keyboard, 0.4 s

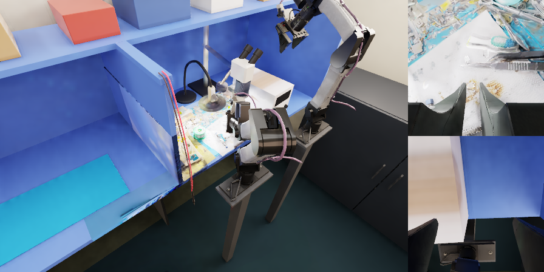R 395 406 1018, -30 86 40, 81 1 59, 87. L 119 675 764, -19 44 88, 98 11 16, 15. Camera 713, 0 70 72, 100 0 0

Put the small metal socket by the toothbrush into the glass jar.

L> a5 f9 s2 i1 q7 l8
